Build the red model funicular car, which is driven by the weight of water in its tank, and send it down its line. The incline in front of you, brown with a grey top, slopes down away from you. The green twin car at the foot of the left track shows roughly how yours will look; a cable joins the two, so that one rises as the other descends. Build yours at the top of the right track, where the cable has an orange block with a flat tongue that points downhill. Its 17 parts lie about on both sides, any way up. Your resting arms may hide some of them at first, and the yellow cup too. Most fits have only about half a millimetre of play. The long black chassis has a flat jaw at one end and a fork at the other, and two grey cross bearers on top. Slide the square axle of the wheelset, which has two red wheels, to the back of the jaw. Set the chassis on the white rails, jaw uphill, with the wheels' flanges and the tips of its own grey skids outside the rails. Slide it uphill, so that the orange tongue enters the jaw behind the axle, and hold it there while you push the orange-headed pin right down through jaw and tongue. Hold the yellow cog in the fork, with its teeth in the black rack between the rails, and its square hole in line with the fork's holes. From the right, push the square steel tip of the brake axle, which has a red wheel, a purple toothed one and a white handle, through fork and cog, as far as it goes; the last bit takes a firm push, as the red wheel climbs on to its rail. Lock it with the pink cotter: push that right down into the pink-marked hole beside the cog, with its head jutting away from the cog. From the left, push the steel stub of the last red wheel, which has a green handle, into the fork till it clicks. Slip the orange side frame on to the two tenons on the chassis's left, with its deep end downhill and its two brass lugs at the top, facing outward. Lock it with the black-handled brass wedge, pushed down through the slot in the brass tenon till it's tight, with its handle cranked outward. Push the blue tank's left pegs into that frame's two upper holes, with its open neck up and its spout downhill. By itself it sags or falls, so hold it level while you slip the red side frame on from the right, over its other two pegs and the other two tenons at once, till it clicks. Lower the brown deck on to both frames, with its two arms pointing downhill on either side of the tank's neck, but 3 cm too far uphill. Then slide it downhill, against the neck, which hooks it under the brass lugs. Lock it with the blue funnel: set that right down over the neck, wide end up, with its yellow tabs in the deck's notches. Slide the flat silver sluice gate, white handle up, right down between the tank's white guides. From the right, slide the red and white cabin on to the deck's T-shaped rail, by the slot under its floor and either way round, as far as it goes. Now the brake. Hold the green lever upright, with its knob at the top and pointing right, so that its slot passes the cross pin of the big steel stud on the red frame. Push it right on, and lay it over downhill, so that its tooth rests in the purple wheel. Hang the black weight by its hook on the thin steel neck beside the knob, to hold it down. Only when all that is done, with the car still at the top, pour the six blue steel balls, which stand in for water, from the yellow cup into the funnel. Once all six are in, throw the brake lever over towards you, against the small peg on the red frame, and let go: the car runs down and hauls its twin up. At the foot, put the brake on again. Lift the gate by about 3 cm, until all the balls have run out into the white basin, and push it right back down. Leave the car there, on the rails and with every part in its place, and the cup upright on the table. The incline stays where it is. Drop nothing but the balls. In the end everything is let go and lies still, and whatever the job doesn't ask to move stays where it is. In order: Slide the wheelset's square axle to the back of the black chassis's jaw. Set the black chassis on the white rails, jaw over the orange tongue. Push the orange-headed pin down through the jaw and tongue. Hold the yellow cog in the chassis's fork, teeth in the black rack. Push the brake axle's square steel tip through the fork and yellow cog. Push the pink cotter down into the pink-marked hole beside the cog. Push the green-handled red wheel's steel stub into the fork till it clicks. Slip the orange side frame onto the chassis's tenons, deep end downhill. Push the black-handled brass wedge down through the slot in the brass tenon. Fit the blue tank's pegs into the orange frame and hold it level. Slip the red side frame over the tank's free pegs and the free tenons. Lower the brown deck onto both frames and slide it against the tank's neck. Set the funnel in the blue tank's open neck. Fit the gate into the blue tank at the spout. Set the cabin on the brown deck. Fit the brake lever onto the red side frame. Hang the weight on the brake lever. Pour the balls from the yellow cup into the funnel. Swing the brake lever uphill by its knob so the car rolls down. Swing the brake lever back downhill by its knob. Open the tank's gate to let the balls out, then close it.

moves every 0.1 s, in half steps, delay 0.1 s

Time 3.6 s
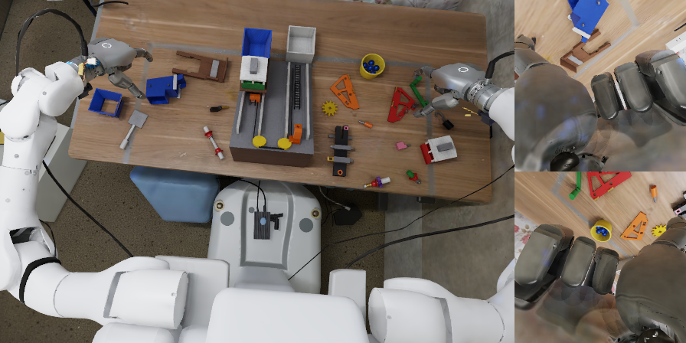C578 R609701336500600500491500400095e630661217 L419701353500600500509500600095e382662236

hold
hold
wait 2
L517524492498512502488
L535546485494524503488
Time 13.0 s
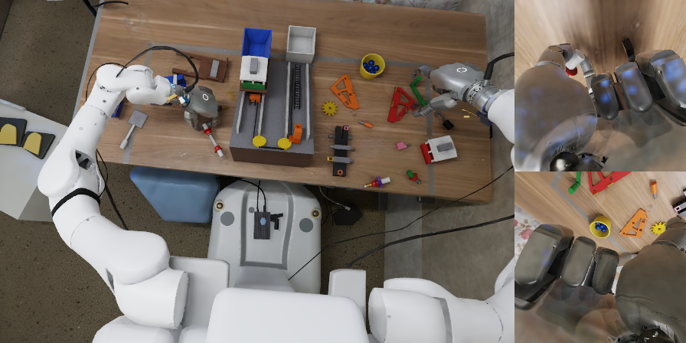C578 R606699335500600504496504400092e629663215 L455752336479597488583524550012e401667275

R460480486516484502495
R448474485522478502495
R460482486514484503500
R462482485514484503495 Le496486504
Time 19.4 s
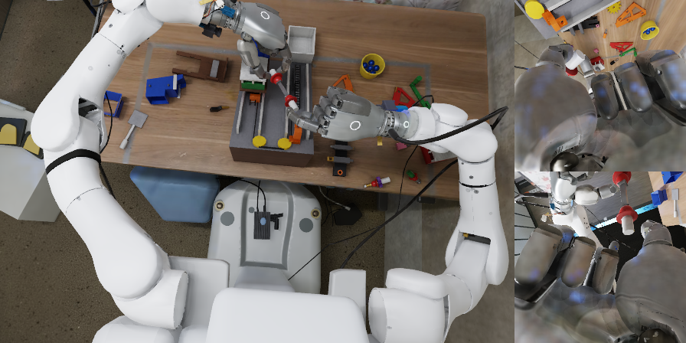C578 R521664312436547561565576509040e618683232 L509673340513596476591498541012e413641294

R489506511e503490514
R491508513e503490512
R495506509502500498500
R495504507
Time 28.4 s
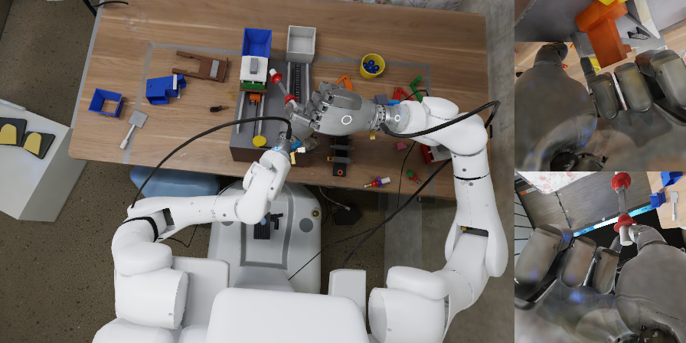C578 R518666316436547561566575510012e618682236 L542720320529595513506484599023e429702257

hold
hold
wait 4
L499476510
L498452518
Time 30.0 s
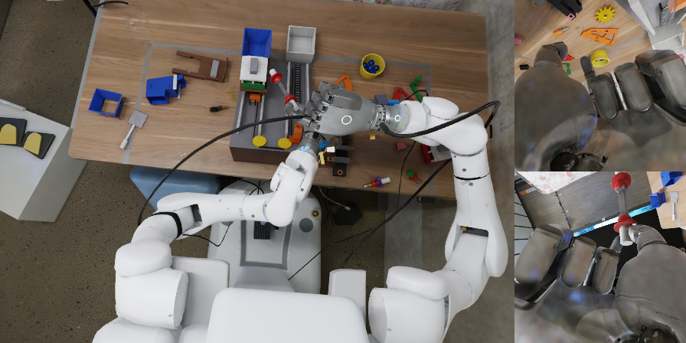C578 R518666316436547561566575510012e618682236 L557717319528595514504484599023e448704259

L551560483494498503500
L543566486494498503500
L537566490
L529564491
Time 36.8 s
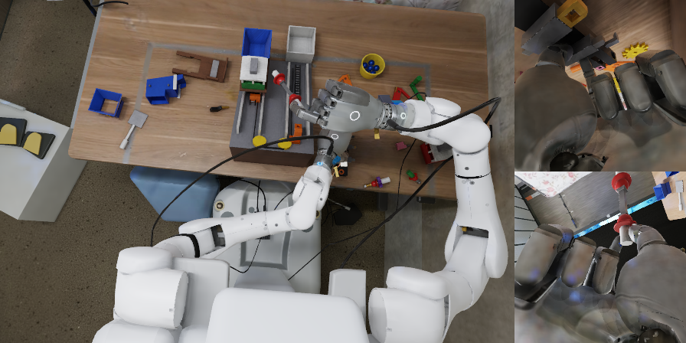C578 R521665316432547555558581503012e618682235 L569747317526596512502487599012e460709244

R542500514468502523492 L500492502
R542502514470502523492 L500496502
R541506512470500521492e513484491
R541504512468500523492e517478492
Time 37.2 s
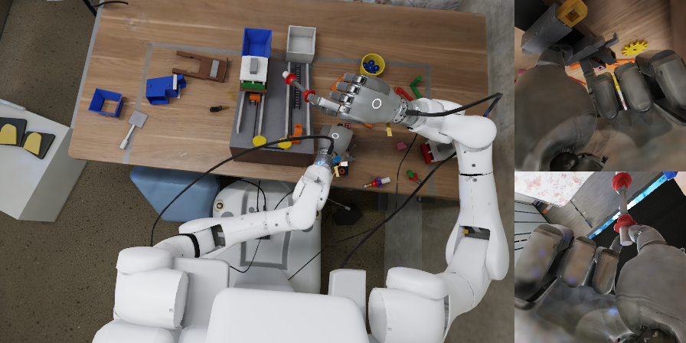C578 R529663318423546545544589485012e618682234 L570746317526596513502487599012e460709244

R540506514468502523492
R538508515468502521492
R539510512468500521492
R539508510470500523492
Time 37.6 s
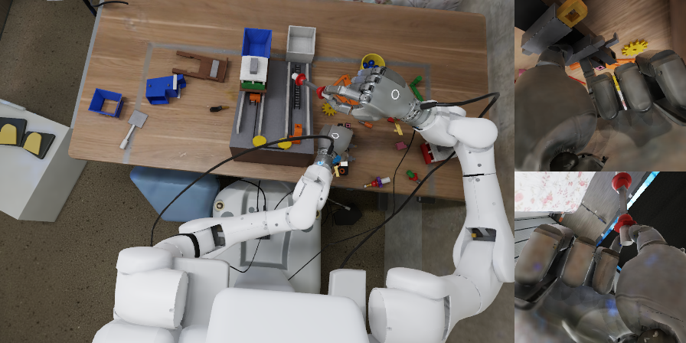C578 R537662320416541536528589465012e621679232 L570746317526596513502486599012e460709244

R539510512470500523492
R539510510468500521492e514478497
R539510510468500521492e516474497
R537510511468500521492
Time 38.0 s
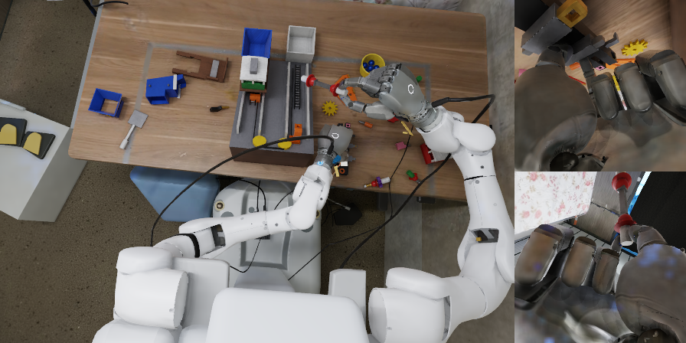C578 R545662322410532528514584447012e622677231 L570746317526596513502486599012e460709244

R535512511468498521492
R535514509470498521492
R537512509470500521492
R537514509468500521492
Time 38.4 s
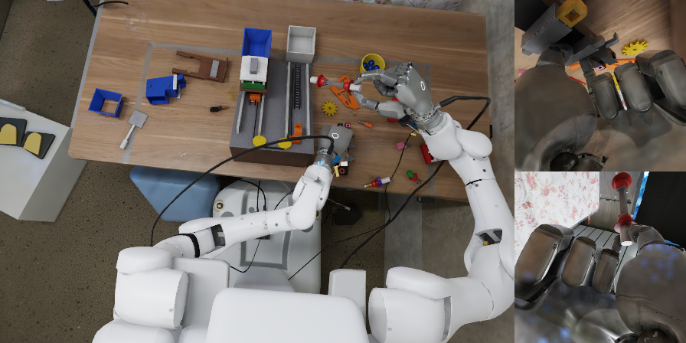C578 R553662325405522522501572430012e624674230 L570746317526596513502486599012e460709244

R535516509468500521492
R533518507468498521492
R535514505470498523492
R535514507470498523492
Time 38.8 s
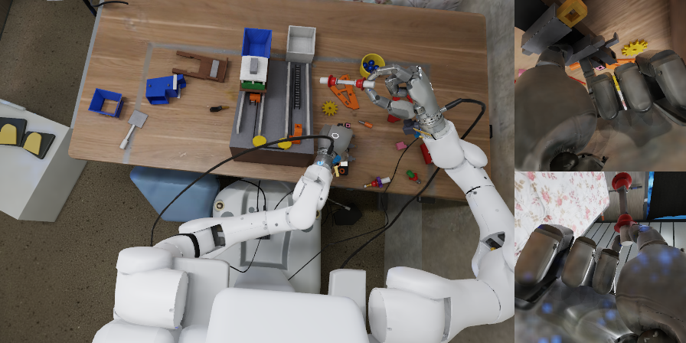C578 R561663327402510518490554417012e626671229 L570746317526596513502486599012e460709244

R527516506474498519492 L499472490
R520514502477498514492 L500442480
R518510500479498514492e504498480 L504422474
R510506499489498507492e500508482 L506450481
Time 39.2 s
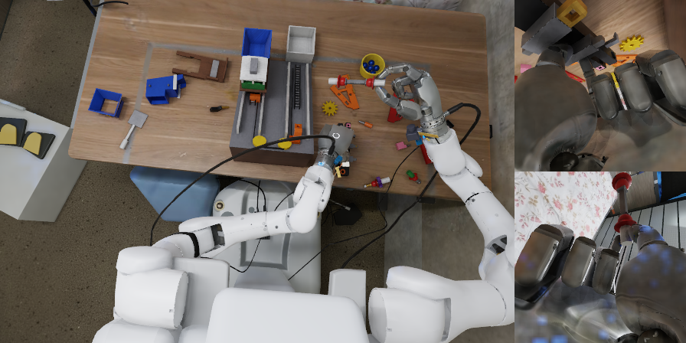C578 R567665329401500517484537408012e627668227 L569740315525596512501487599012e459709245

R512506499489500509492 L499452488498502500491
R522502504483500514492 L489442491494500503491
R525508506479500514492 L489420495496500500491e509494515
R520514502479498514492 L481428514492500501491e506492522
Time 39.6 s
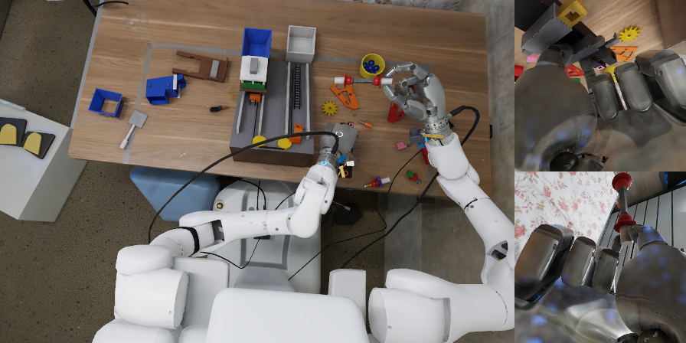C578 R572665330402493518481526405012e627668224 L567729312524597510502489599012e460707249

R520512502479498516492e502498476 L469442529486500503491
R518512502479498514492e502498474 L458446546486498505491
R522508502479500516492 L455444556488496503491
R522506502479500516492 L455450558488498503491
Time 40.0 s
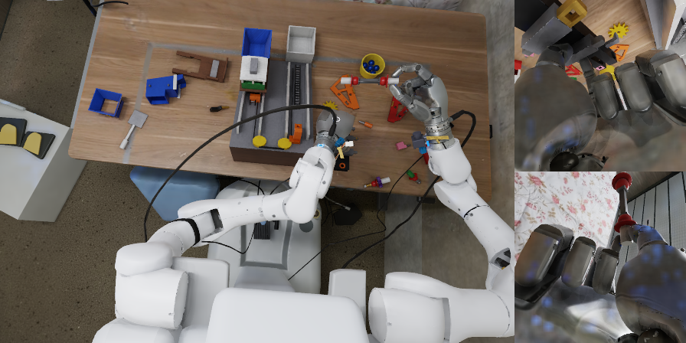C578 R576667331403485519480509403012e628666221 L561719317521598500502500600012e460705256

R520508502479498514492 L453454561488498503491
R508510499489498507492 L470468543494498503491e498486526
R510510501489498507492e500498482 L472464541494496501491e502486524
R516508502483500514492e502492480 L467466535486498501491
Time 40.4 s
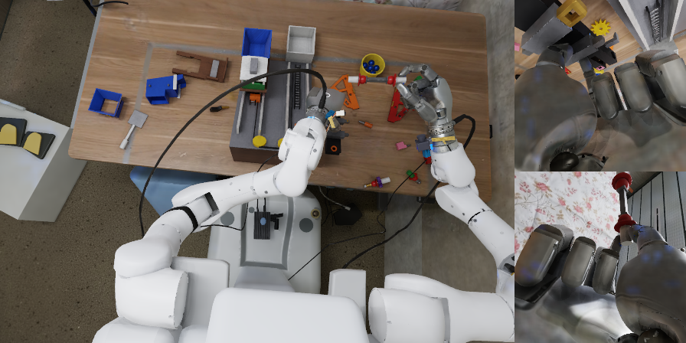C578 R581669332405478521480495402012e630662218 L553712326519598492501508600012e456698268

R524504504479500516492 L459454552486498501491
R510504499489498509492 L468462545494496503491e437390637
R508506501489498507492 L459448558503496508491e451398603
R516506502483500512492 L460444548494500505491
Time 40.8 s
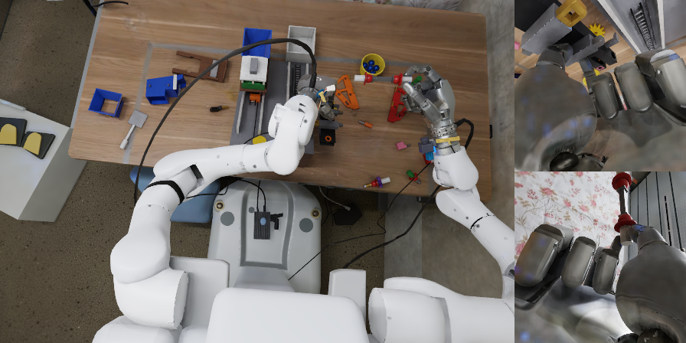C578 R585669333407472524481483403012e630659216 L548706332518597482501518598012e449686284

R520508504479500514492e505474485 L455438554490498501491
R508506499489498509492e500496484 L470454541
R512504499489498509492 L470458541496498498491
R520506504483500514492 L465462535488502499491e470452525
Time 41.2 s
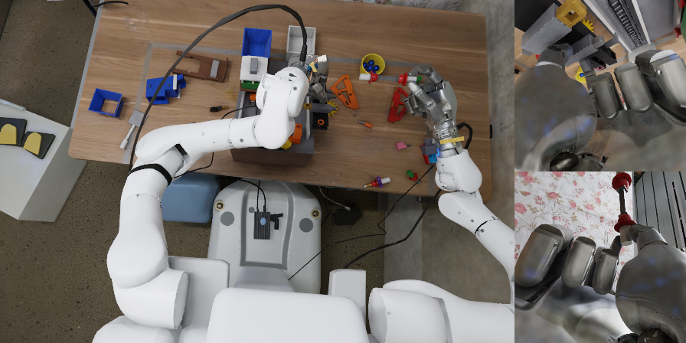C578 R589671334410467527482471406012e631655214 L542698338518595475502525597012e443674292

R518508504481498514492 L455448552486498499491e465438529
R508506499489498509492 L466456545
L476496544498498498491
Re496522476 L480538540492502499491
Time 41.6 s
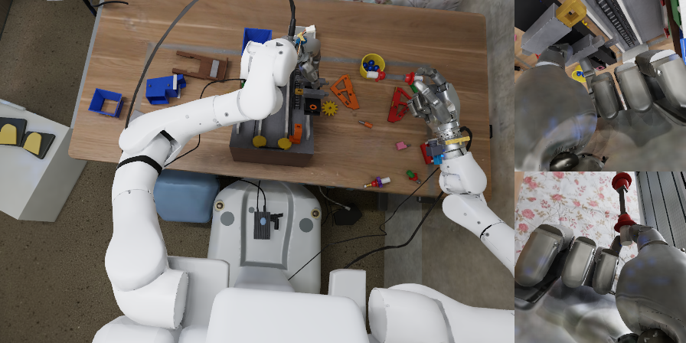C578 R592672335412463530485462409012e631654212 L536691346519594470502530595012e438668295

Re495530470 L474552545490498499491e473500494
R504496502 L481550534494498499491e476492500
R504494502 L487540527
Re494522480 L494534517
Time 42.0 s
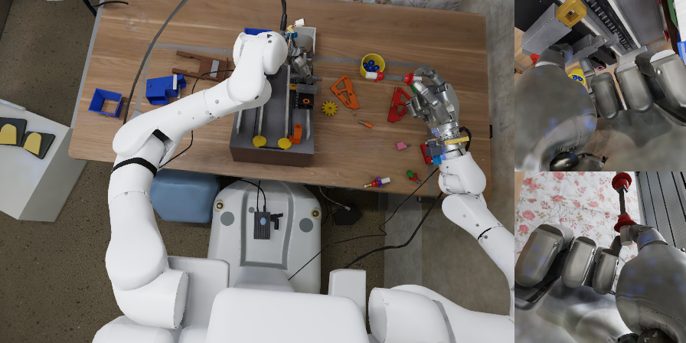C578 R591672334412463530485462409012e630657209 L533700352520592466503534594012e435669294

Re492532475 L497534506
R504496502 L498530504e494498501
R504492504 L500524502e494492503
R500496502e492524483 L495518509
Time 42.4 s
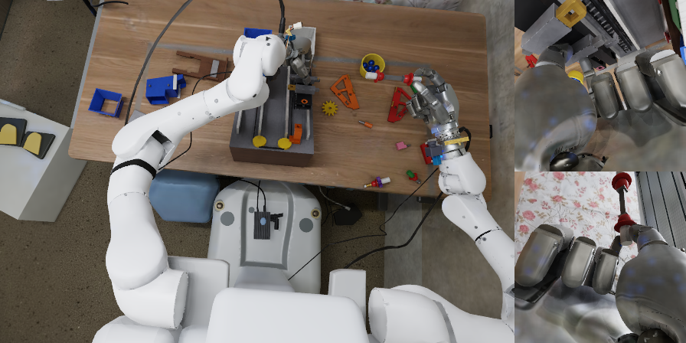C578 R591672334412463530485462409012e629661206 L533705354520592466503534594012e435670294

Re488532477 L495514511
R504494502 L497518506
R502488502 L498520502
R500494500 L498516500
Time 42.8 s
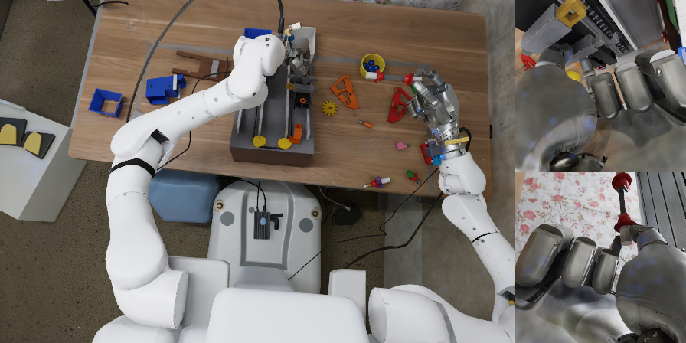C578 R592672335412463530485462409012e628665203 L533707356520592467502534594012e434669294

Re495512492 L500508498
Re495512492 L500504498
R500494500 L500504498
R498492500 L500504498
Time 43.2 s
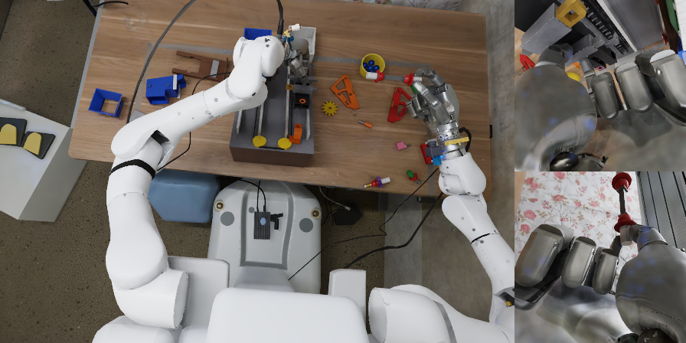C578 R592672335412463530485462409012e627666202 L532708356520592466502534594012e434670293

R496496500 L500504498
hold
hold
hold
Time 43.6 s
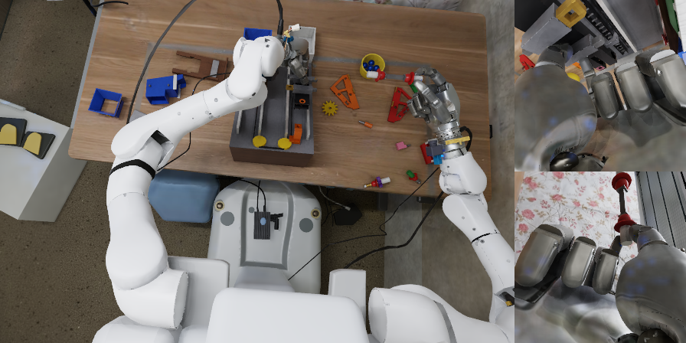C578 R592672335412463530485462409012e627666202 L532709356520592466502534594012e434670293

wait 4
R471494495
R443490487
R424486481
R447490487e492514481
R447500487e488526481
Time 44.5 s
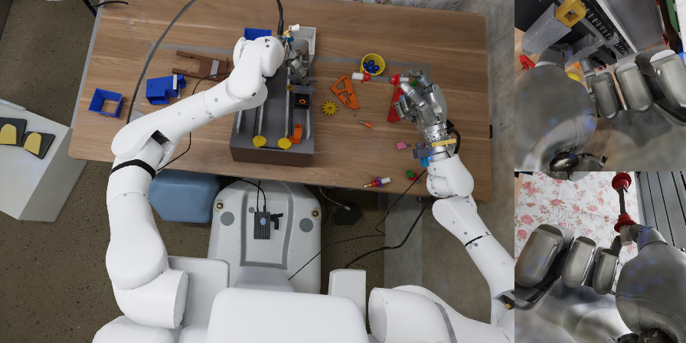C578 R581670333412464530485462409012e627666201 L532709356520592466502534594012e434670293

R443506487
R426506485
R449506489
R453518488
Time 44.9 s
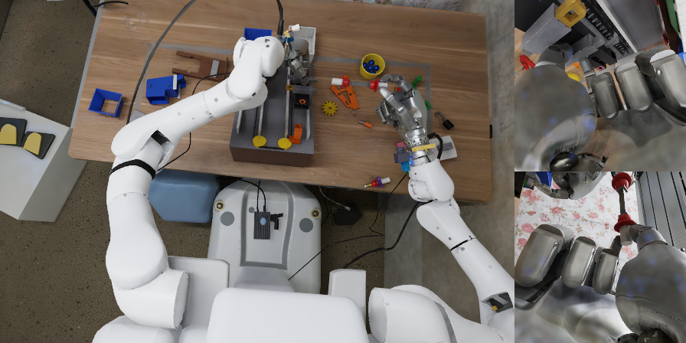C578 R570672330412464530485462409012e625671199 L532709356520592466502534594012e434670293

R449530489
R436540486 Le498490504
R457528492 Le498490504
R461532494 L496498504
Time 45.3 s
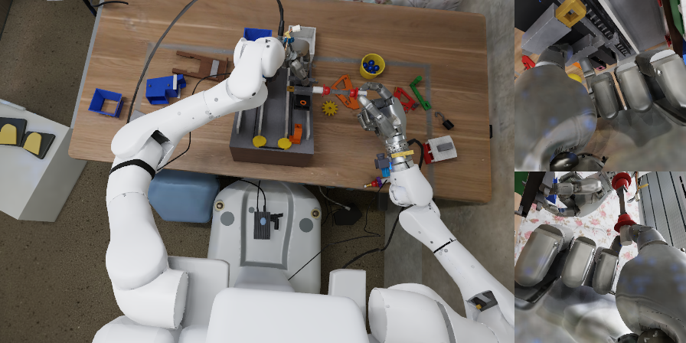C578 R560678328412464530485462409012e622677199 L533709355520592465503535594012e434670294

R457544492 L499496506
R449556491 L498496504
R465540495 L498498502
R469538495
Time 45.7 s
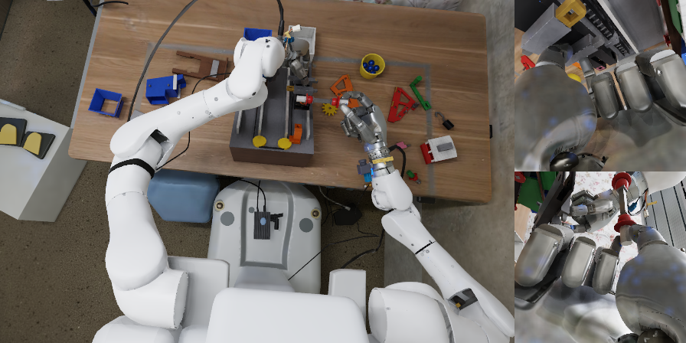C578 R551686326412463530485462409012e617685199 L533709355520592465503535594012e434669294

R469542495
R467546493
R476538496
R480528498
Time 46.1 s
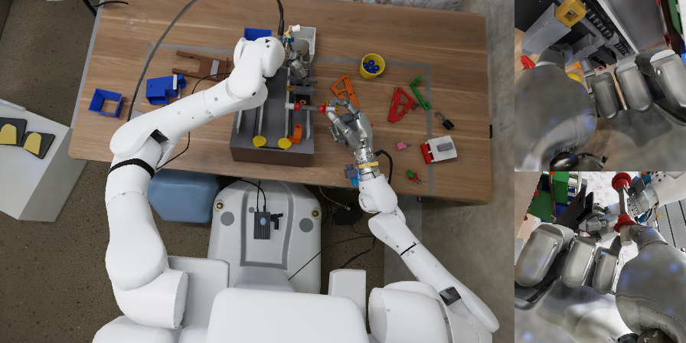C578 R545693325412463530485462409012e612691199 L533709355520592466502535594012e434669294

R488518497
R492514503
R497514508
R495514509
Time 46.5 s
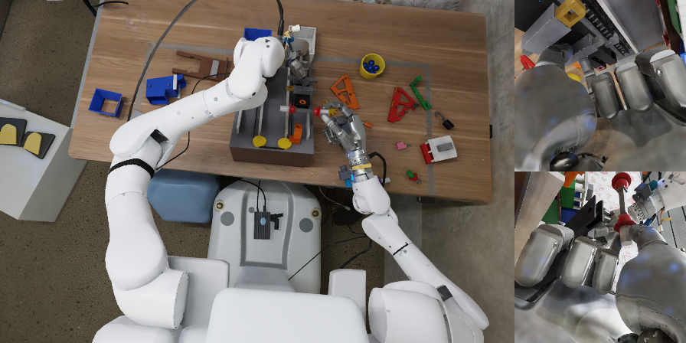C578 R542697325412463530485462409012e609694199 L533709355520592466502535594012e434669294

R495512509
R495512507
R495512507
R497512506
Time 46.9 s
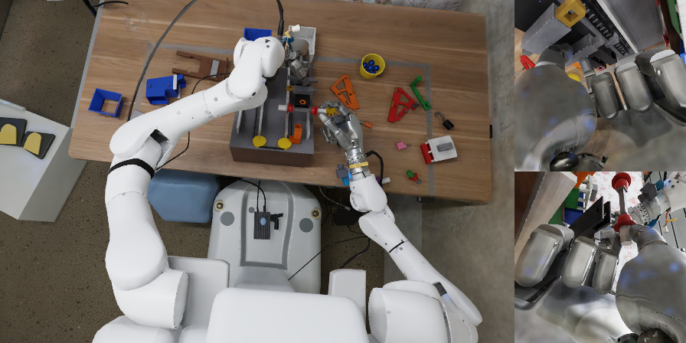C578 R541699327412463530485462409012e607696201 L533709355520592466502535594012e434669294

R498506504
hold
hold
hold
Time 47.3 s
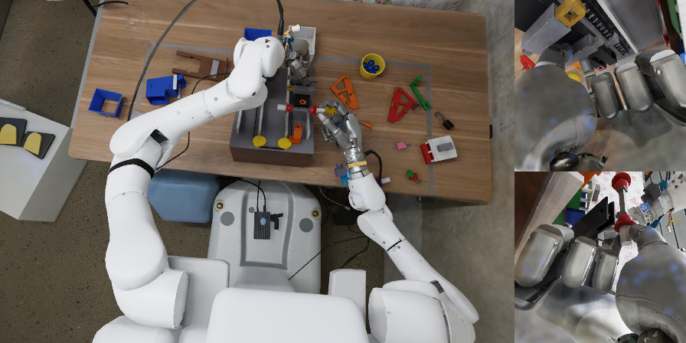C578 R541700327412463530485462409012e605698202 L533709355520592466502534594012e434669294

hold
R502504498508498499492
R504508498514498499492
R508514499518500498492
R508514499518500498492
R506510501510500499492
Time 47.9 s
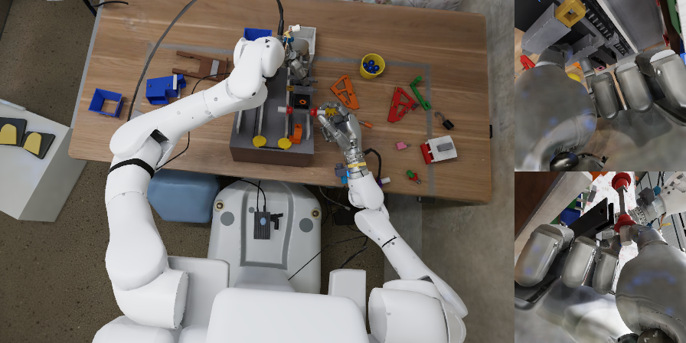C578 R541701326411461525486472405012e602700204 L533709355520592466502534594012e434669294

R504504504
hold
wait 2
R502502504
R503504508502500502492
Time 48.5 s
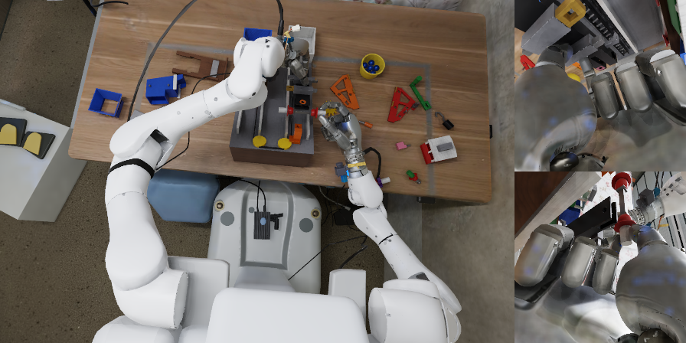C578 R542702327411461524486475404012e600702206 L533709355520592466502534594012e434669294

R503506512
R501506512504500500492
R503506514
R503506516
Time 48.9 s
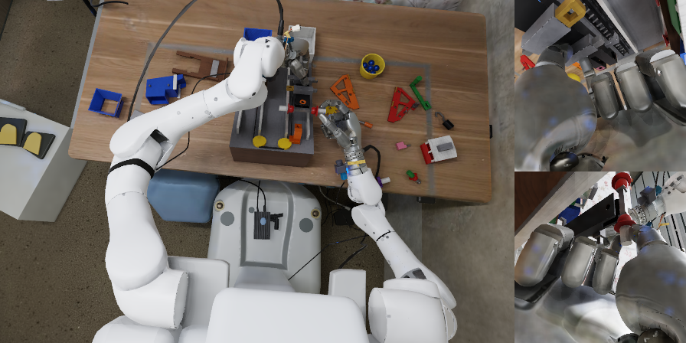C578 R542703328411460522486477404012e598703208 L533709355520592466502534594012e434669294

R501504510
R501504510
R501508512
R501506510
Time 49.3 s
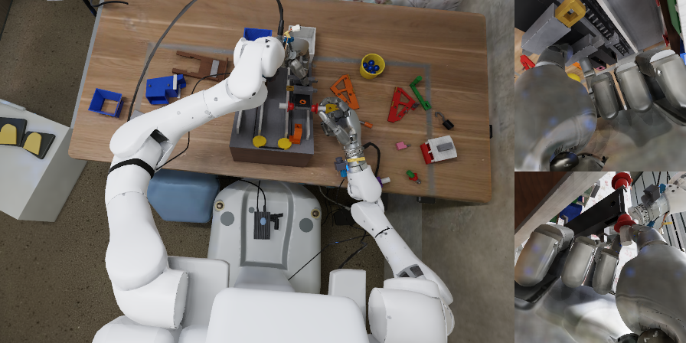C578 R542704331411460522486477404012e597704210 L533709355520592466502534594012e434669294

R500502504
hold
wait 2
R501506510
R502510518
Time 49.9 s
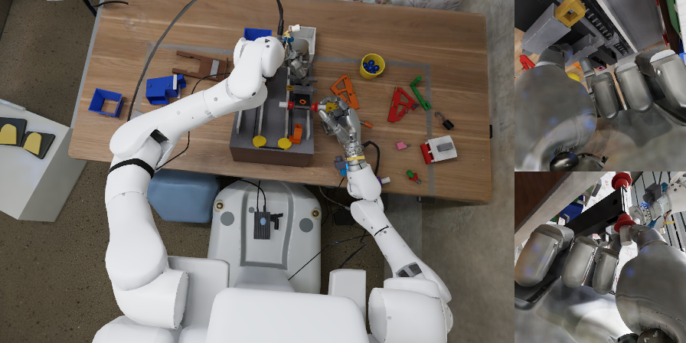C578 R542704332411460522486477404012e597705212 L532709356520592466502534594012e434669294

R503508516
R503506514
R501506514
R501508516502500502492
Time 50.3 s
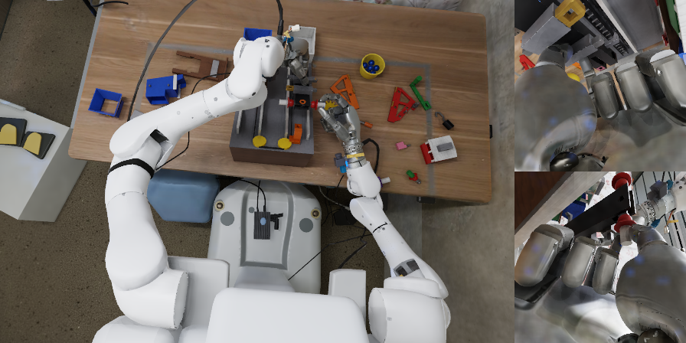C578 R543706334411460522486477404012e595705214 L532709356520592466502534594012e434669294

R503506514
R501506514
R505504510
R505504508498502500492
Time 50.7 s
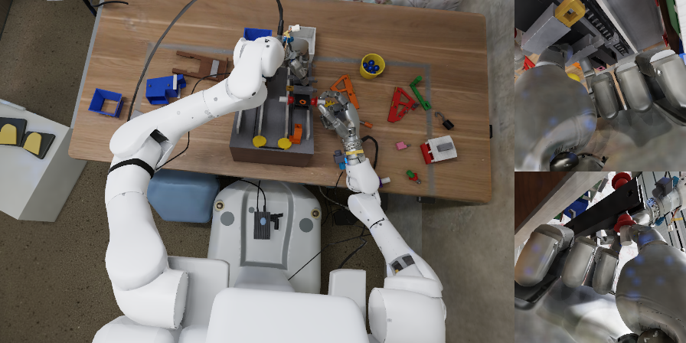C578 R543707337411459522487478403012e593706217 L532709356520592466502534594012e434669294

R505504506
R504504504
R504504504
R504504504
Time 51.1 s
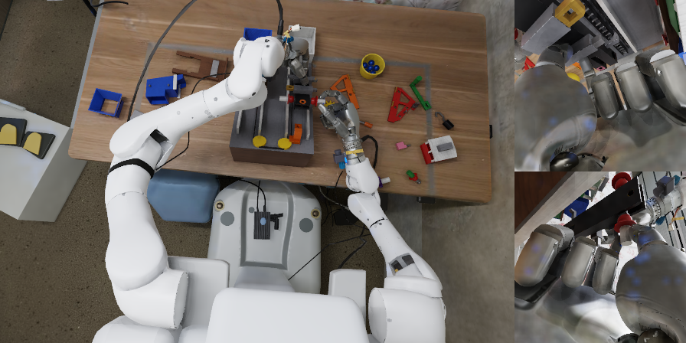C578 R543707337412459522486478404012e593706217 L532709356520592466502534594012e434669294

R504504504
R504504504
R504504504
R504504502
R504502502
R504502502
R504502502
R502502502
R502502502
R504502502500500500517
R504502502500500500517
R502502502500502500513
L499498506
R496498498 L499498506
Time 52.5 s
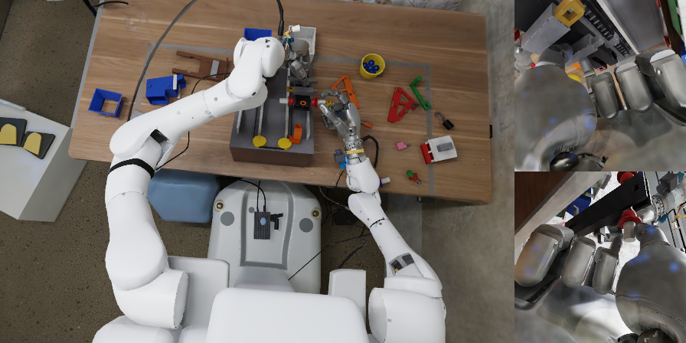C578 R544708338412459523485477404022e593706217 L533709355519592465503535594012e434669294

R498496496 L498498504
R498496496 L498498504
R498496496 L498498504
R498498496 L499498506
R498498496 L499498506
R498498498 L498498504
R498498498 L498498504
R498498498 L498498504
R498498498 L498498504
R498498498 L498498504
L498498504
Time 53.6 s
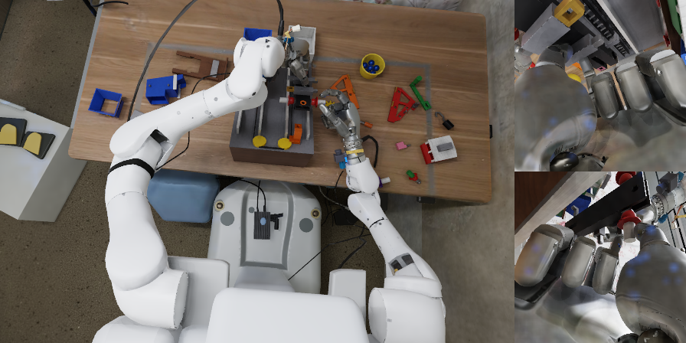C578 R544708338412459523485477404022e593706217 L533709355519592465503535594012e434669294

hold
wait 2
R523510492
R549522485
R536500475 L497528488498502500491
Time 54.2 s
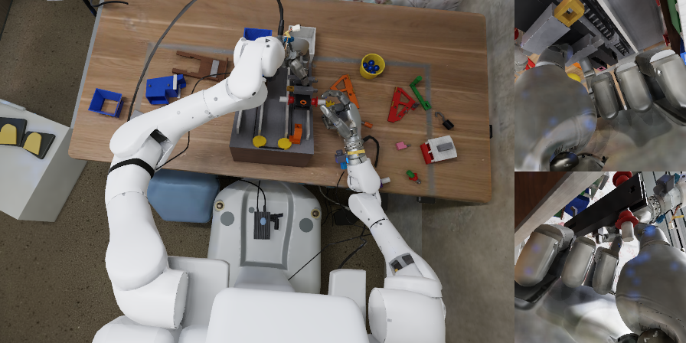C578 R546708336412458522486478403022e594706216 L533709355520592466502535594012e434669294

R503470466 L495554472496504498491
R487464467 L495554470494504499491
R481462468 L496540474494502499491
R475454466 L499526484
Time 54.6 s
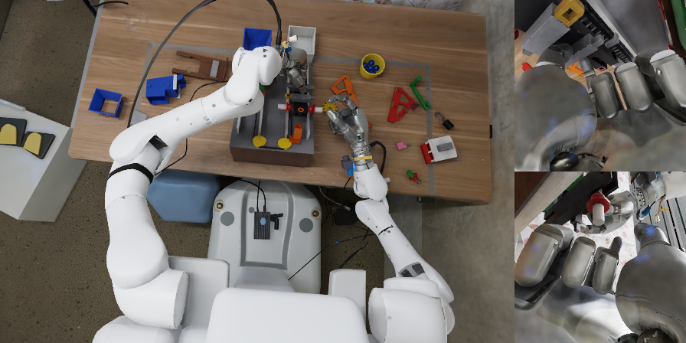C578 R548704331412459523485478404022e598703211 L532716352520591464504536593012e432673291

R470444463 L499526484
R479464474 L501520486
R486472477 L499512492
R486474479 L499506494
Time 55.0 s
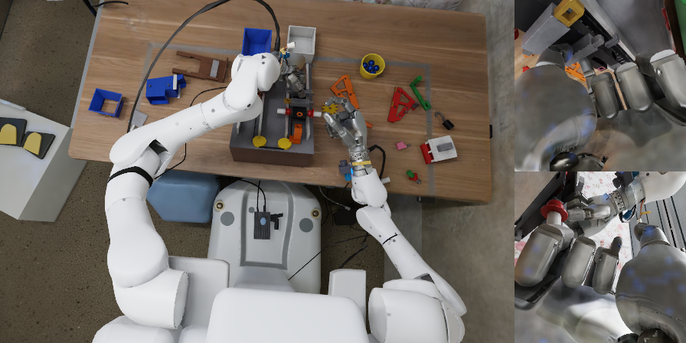C578 R543695326412459523485478404022e602700205 L532719351520591463504537593012e431675289

R486472479 L500504496
R489478485 L502502496
R491484489 L502502496
R491488491 L502502496
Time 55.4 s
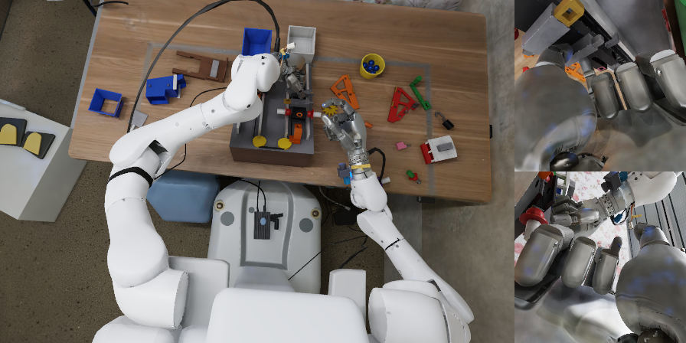C578 R541690322412459523485478404022e604698201 L532719350520591463504537593012e431675289

R493490491 L502502496
R493490491 L502502496
R495488490 L500502496
R493488493 L500502498
